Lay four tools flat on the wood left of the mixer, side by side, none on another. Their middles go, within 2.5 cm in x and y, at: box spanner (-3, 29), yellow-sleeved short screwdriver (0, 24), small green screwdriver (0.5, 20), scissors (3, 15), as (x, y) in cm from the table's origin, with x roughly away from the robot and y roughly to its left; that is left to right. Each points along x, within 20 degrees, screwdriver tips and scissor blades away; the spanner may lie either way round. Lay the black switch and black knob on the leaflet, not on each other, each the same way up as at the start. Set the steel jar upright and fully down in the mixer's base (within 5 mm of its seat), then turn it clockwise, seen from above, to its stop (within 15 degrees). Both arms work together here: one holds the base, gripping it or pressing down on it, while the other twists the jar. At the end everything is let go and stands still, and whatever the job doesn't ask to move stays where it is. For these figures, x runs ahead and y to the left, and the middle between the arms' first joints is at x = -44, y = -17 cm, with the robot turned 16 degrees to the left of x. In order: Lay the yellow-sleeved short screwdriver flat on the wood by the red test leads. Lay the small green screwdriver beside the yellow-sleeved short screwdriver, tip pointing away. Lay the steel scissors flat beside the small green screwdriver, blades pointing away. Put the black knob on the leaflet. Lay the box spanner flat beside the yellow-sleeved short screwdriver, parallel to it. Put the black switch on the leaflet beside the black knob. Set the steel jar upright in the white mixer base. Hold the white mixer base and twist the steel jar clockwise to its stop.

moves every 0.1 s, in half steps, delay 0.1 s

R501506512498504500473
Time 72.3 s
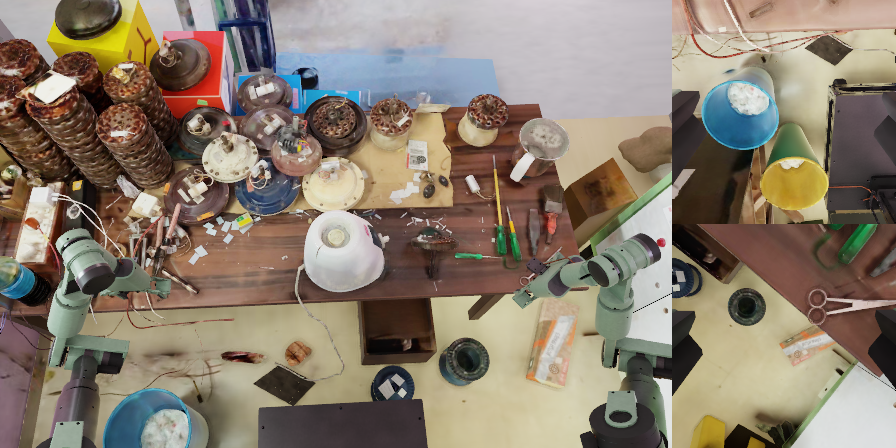C566 R615794341500597524573483567077e649776295 L390790332502600501600498502076e361767296

R501512526496510502474 L504500500
R505528554492522504482 L504502498
R510540579490532506500e499486520
R513550597486540505505e490482532
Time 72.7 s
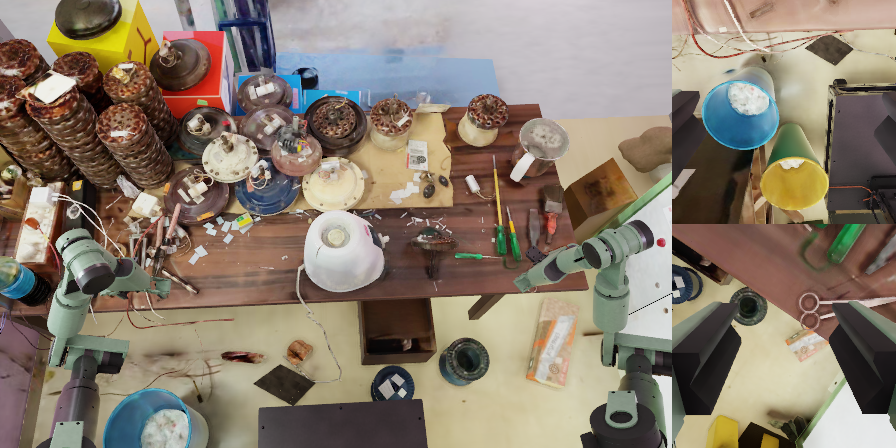C566 R617799349501598520580487558047e648775297 L390790332502600501600498502076e361767296

R515558609484542505500
R512556615486544507500
R511558613486544507500
R509548605486540505500
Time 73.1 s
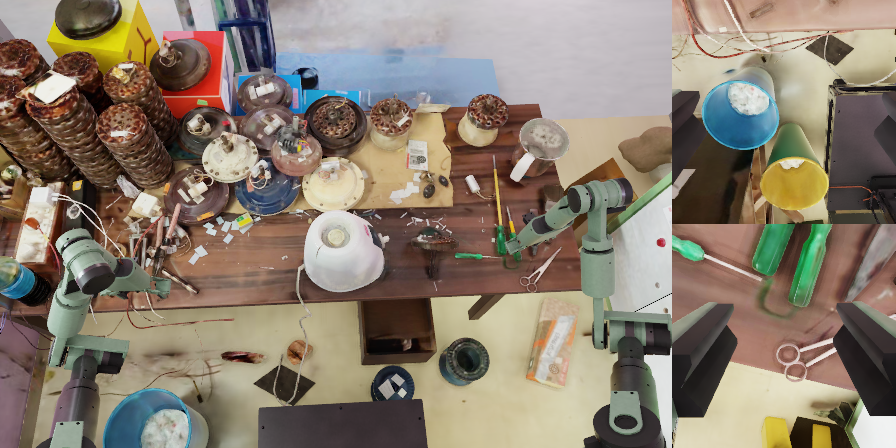C566 R622812373502600508595496530049e643770306 L390790332502600501600498502076e361767296

R506542592488534505500
R501528562492524506500
R498512540496514504500
R497504518498506502500
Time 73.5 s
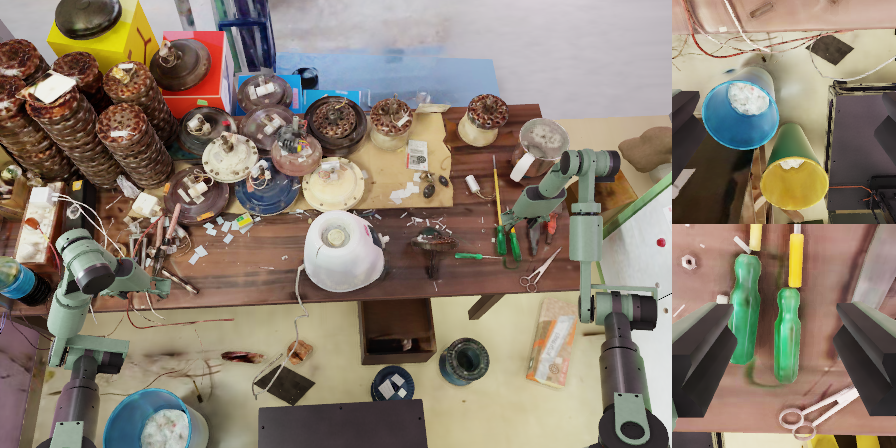C566 R624821389500600500600500509049e635763317 L390790332502600500600498502076e361767295

R494498504
R492498500
R494496502
R496498500
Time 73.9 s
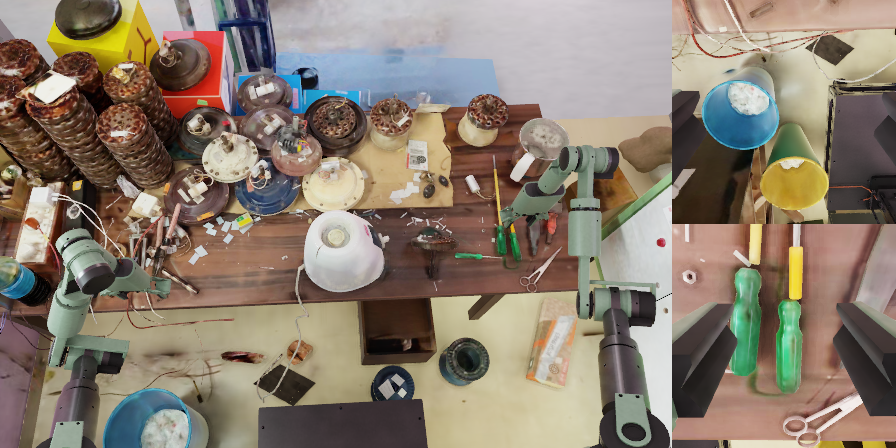C566 R624821391500600500600501507049e634761318 L390790332502600500600498502076e361767295

hold
hold
hold
hold
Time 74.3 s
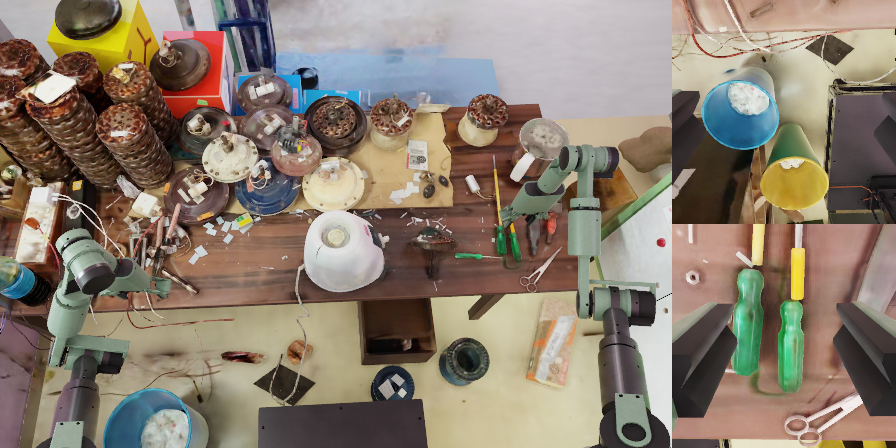C566 R624821391499600500600501507049e634761319 L390790332502600500600498502076e361767295

hold
hold
hold
hold
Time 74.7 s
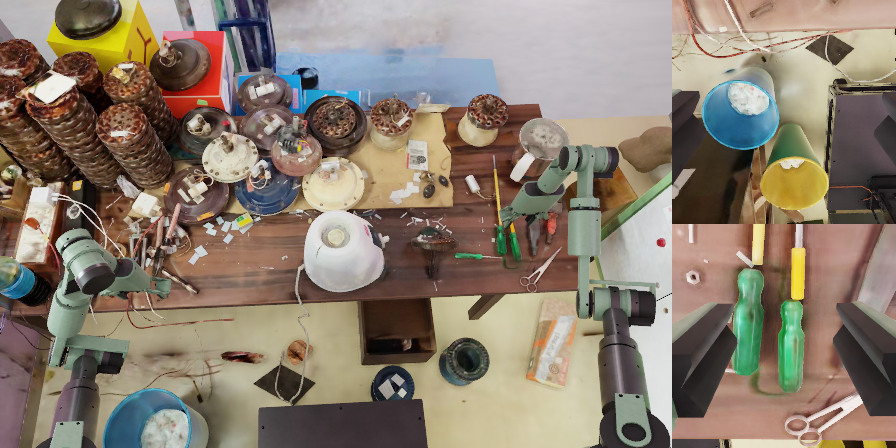C566 R624821391499600500600501507049e634761319 L390790332502600500600498502076e361767295

hold
hold
hold
hold
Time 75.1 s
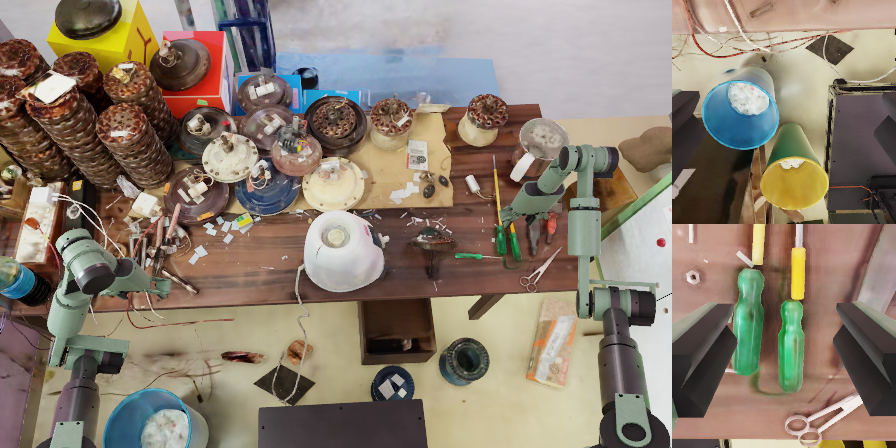C566 R624821391499600500600501507049e634761319 L390790332502600500600498502076e361767295

hold
hold
hold
hold
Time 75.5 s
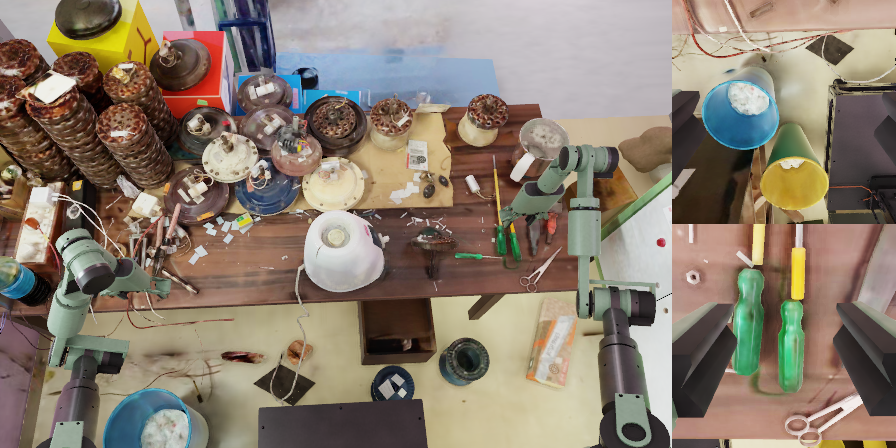C566 R624821391499600500600501507049e634761319 L390790332502600500600498502076e361767295

R504512506500500500471
R507526512500502500471
R509546518500502500480
R513560523
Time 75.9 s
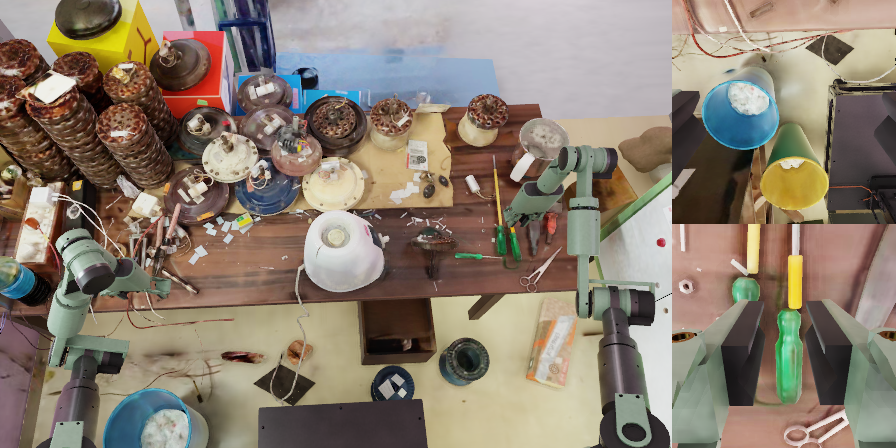C566 R625825392499600500600501506018e633761319 L390790332502600500600498502076e361767295

R509552516500500500505
R504540506
R502532502
R500528500
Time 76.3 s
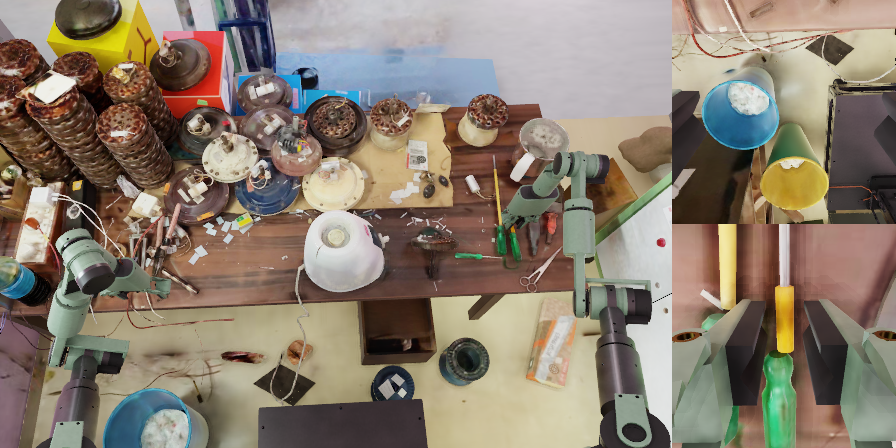C566 R626835395499600500600501506019e632761319 L390790332502600500600498502076e361767295

R500514500500500500481
R500504500500500500481
R500500500500500500491
R500500500500500500492
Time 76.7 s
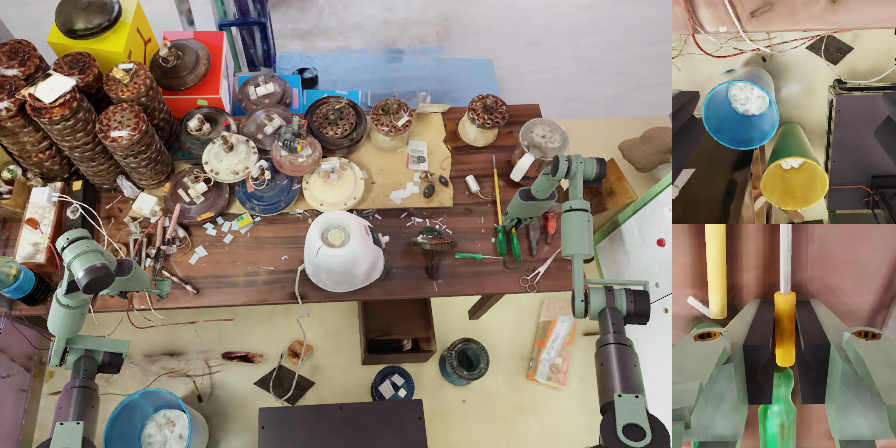C566 R627838395500600500600500505009e631762319 L390790332502600500600498502076e361767296

R500500500500500500492
R500500500500500500492
R500490500 L514500503502502500463
R500482500 L526502503504504500463
R500464500 L558504505510510498472e496492504
R498446498 L584506506514516497491e500490508
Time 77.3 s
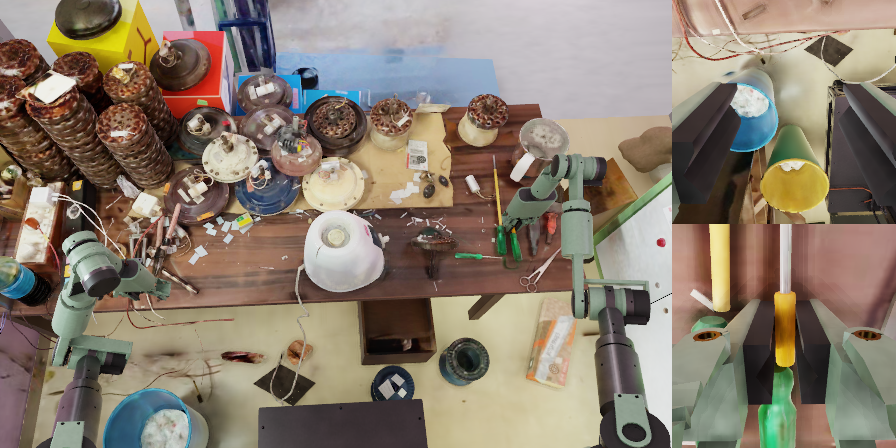C566 R626836395499600499600501506009e631762319 L395791332502600503600498500042e363768296

R482434491500506500492 L604508505516522497505
R469432484500512500492 L620508508518522497500
R449432477500520500492 L628508508518522495500
R437432469500524500492 L626508508520524495500e557506517
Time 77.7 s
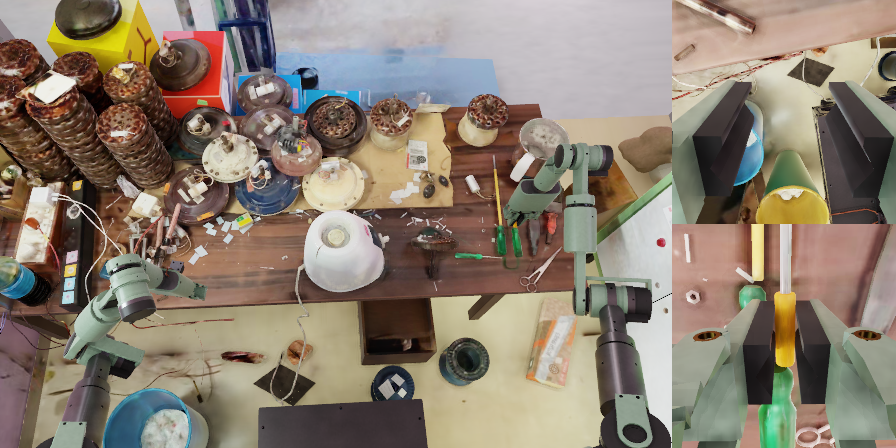C566 R622822392500600499600500498009e631760320 L418792334505599515599497485037e370769299

R430434467500524500492 L628508508520524497500e559506515
R430436463500526500492 L626508508520522497500
R426446462500526500492 L626508508520522495500
R424454462500526500492 L626508508518524497500
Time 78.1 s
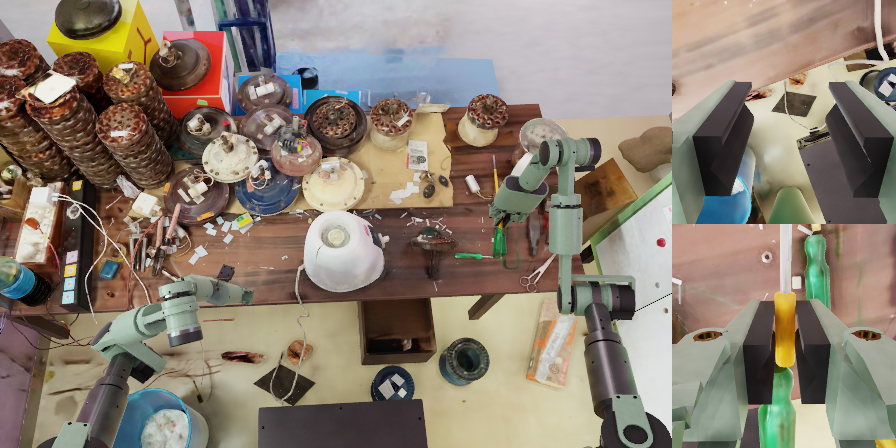C566 R609809386500600499598500480009e624761321 L442794336511596527595498470037e382770302

R418466460500526500492 L626502504514524497500
R414478458500526500492 L626498500512524497500e580500508
R410488456500526500492 L627492492508524498500e588494510
R408494455500526500492 L627486486504524498500
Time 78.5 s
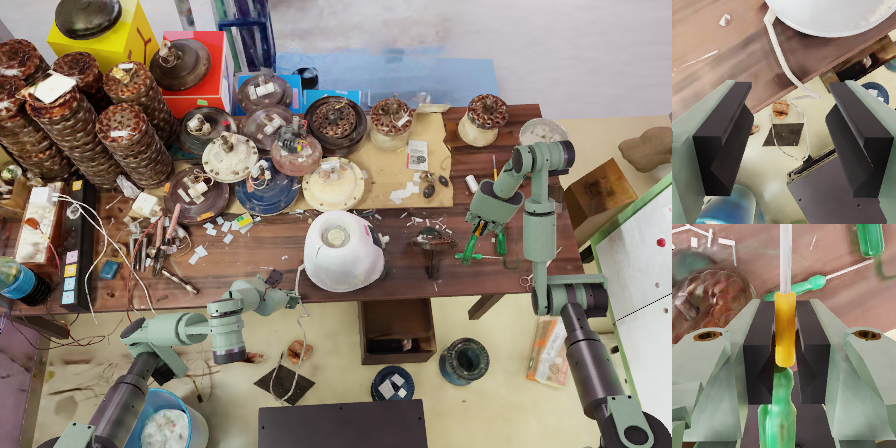C566 R589801376500600500590500457009e610764321 L473794336520591536587500450037e399770304

R408496453500526500492 L625482486502526498500
R404498451500526502492 L625482486500526500500
R408498453500526502492 L625482490500524500500
R410496454500526500492 L624482496500522500500
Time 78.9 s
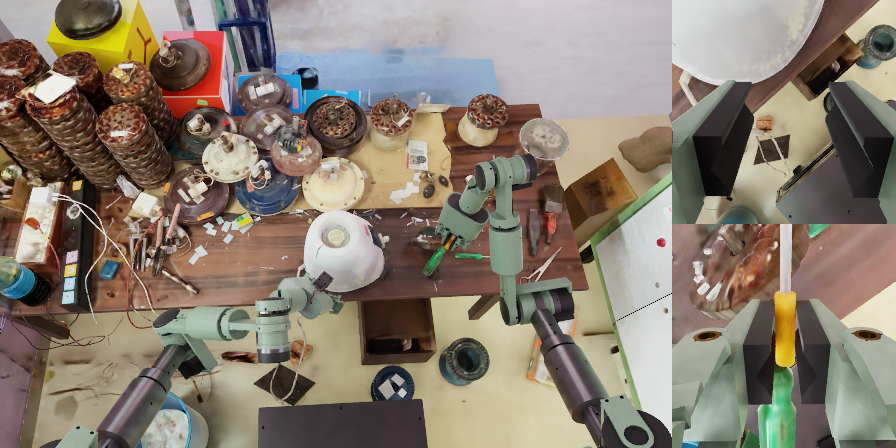C566 R569800367500600500579500439009e594767317 L500791334527591532576501435037e417763308

R426498462500522500492 L619484516500516498500e563432531
R439498471500516500492 L615486534500510500500e556420533
R459498480500510500492 L594488545
R477498489500506500492 L582486552
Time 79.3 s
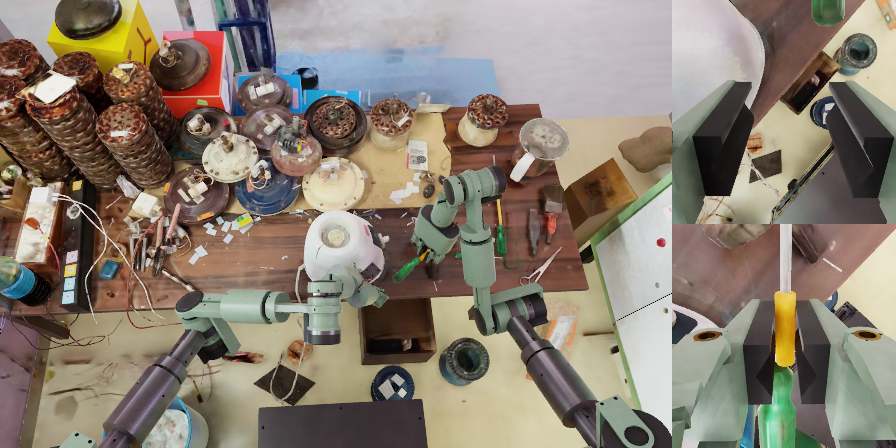C566 R554799359499600500569500427009e582768312 L525788339530591529569500427037e431751313

R488500493 L556490535e527444515
R496500498 L531496522e507452518
L513498511
L504498502
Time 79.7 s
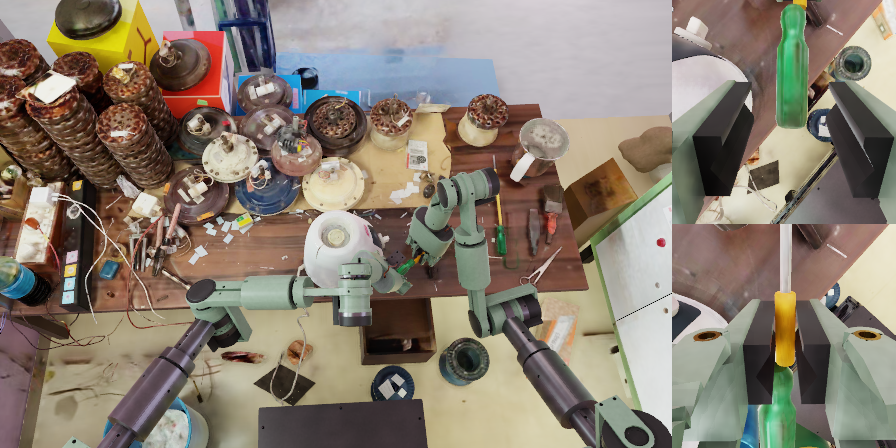C566 R552799358499600500567500426009e580768311 L535787345531591529568500427037e438741316

hold
hold
L506512504500502500500
L512526507
L516540509500502500500
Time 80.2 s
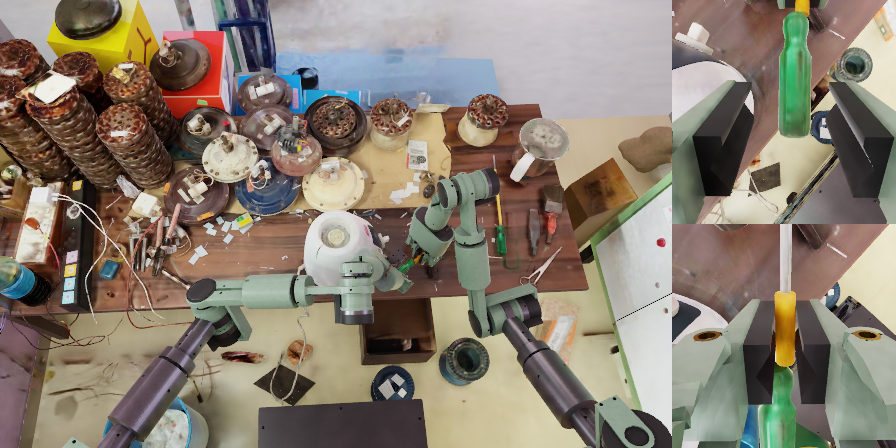C566 R552799358499600500567500426009e580768311 L536789346531591529568501426037e438740316

L519548511500504500500e496492506
L515540511e494482510
L512528511
L506512504500500498474
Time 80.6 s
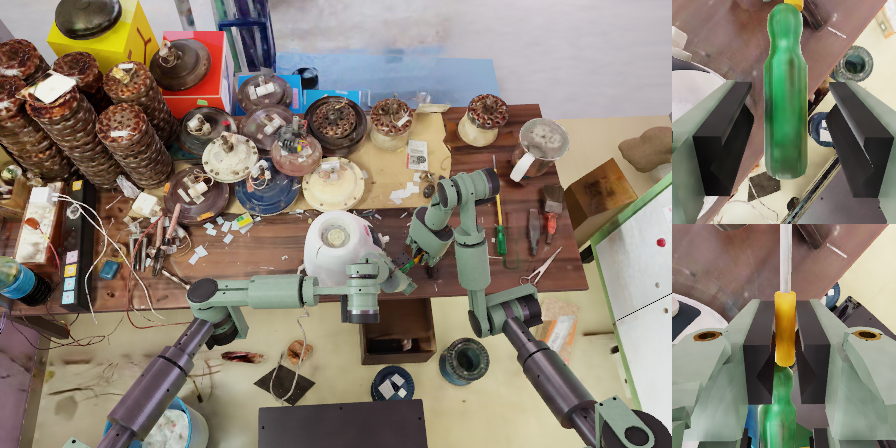C566 R552799358499600500567500426009e580768311 L540798348531591528566500425037e438740316

L502502500500500500474
L498502502500500500482e494480510
L498500500500500500492e492482510
L500498502500500500492
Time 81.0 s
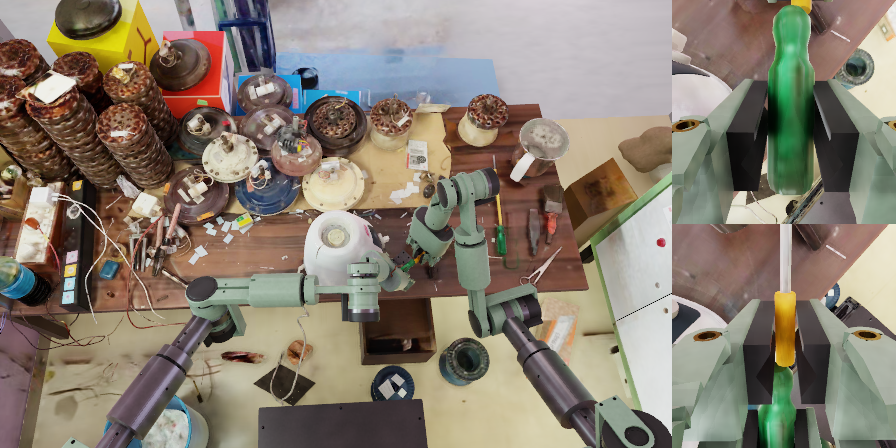C566 R553799358500600500567500426009e579768311 L540799349532591528567500425020e438739316

L500500500500500500492
hold
hold
hold
hold
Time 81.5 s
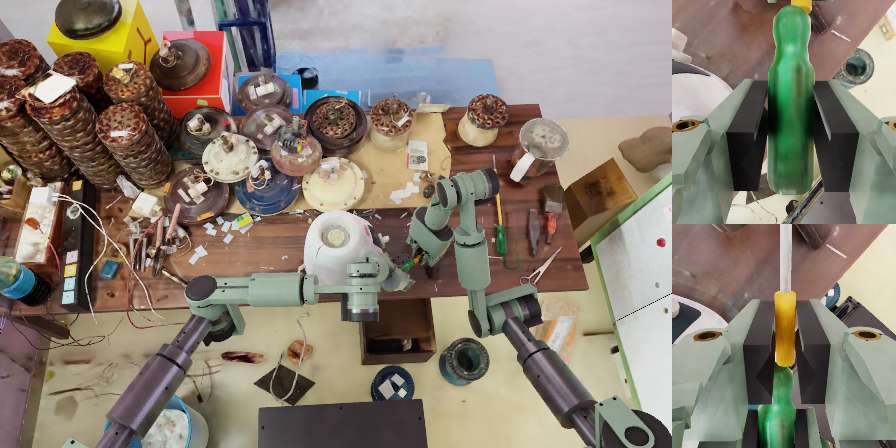C566 R552799358500600500567500426009e579768311 L540799349532591528567500425020e438738317

hold
R500500500500500500523
R500500500500500500523
R500500500500502500520
R500500500500502500505 Le498488506
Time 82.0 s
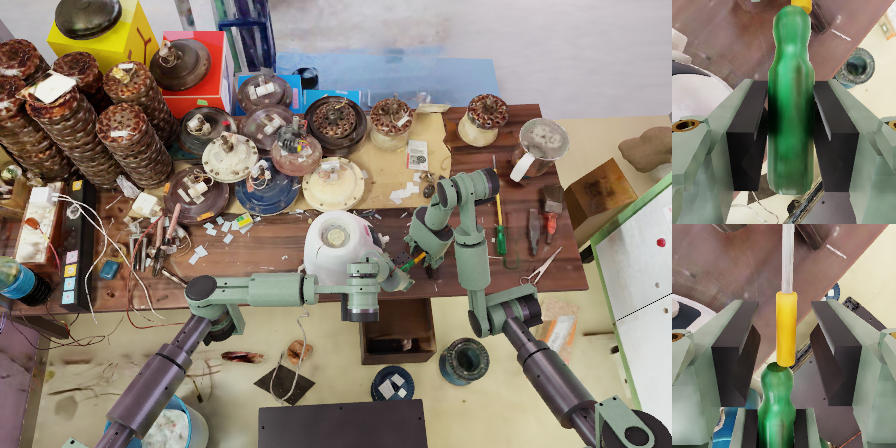C566 R552799358500600500567500426028e579768312 L540799349532591528566500425020e438738317

R500492500 Le496482508
R500484500
R504470502 L490500492
R508462502500504500500 L481500483
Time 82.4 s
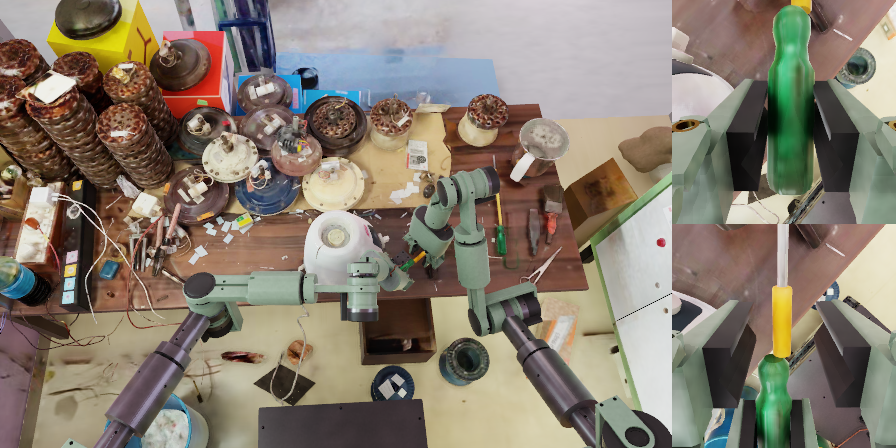C566 R552798358500600500567500426031e579768312 L540799349531591528566501425020e437736318

R535482512500520500520 L461484474500498500490e463482520
R563506517500532500520 L448468467500494500490e455474526
R579524520500538500514 L443434483500488502490
R585534522500542500500 L442402495500484502490
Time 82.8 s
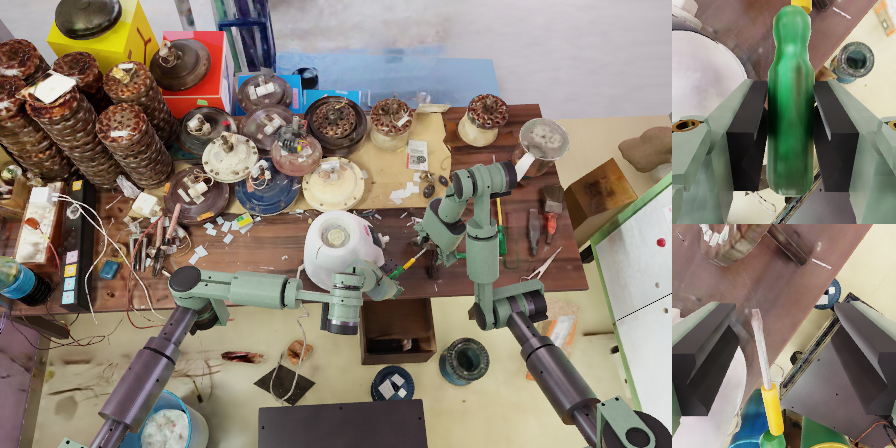C566 R560794360499600500555500416048e583766314 L531793343530591529569500428020e430734321

R583544522500540500500 L432408503502482500490
R581550520500538500500 L420428504500480500490
R575558518500536498500 L401456509500480500490
R571562517500534498500 L389478515500480502490
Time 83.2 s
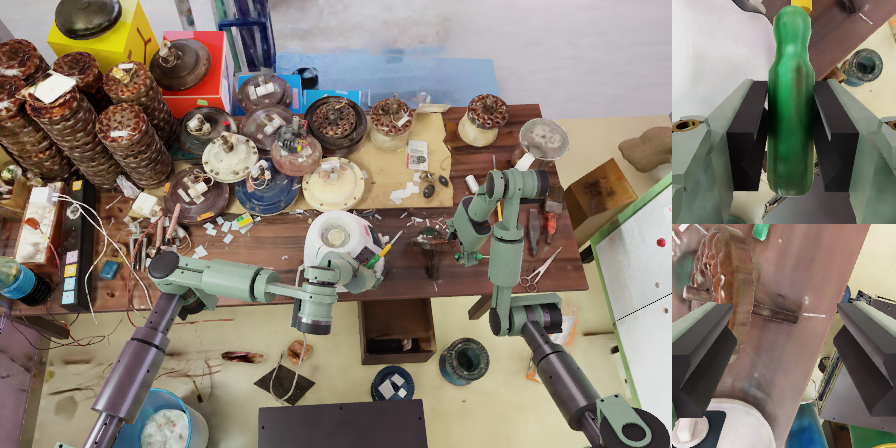C566 R578804365499600501528501404050e592772312 L516775343526590533579500438020e421727325

R565564515500532500500 L379494518500478502490
R563564515500532500500 L373502520500476502490
R553554513498526500500 L373510516498478502490
R544542508498520500500 L377514516500480500490
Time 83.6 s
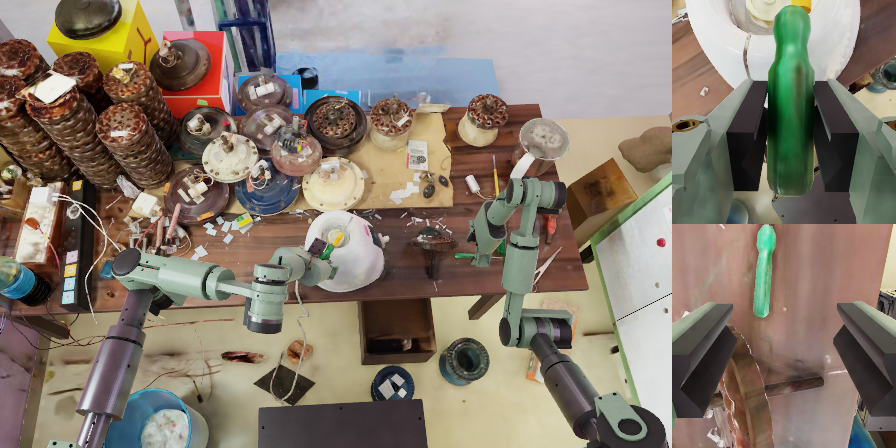C566 R592817368500600501504501400050e598777307 L490773347520590538588500452020e403729326

R528528505500512500500 L385534514500482500490e411546480
R516518503500508500500 L389552511498484502490e413558470
R508508502 L396574505498486502490
L404584503498488502490
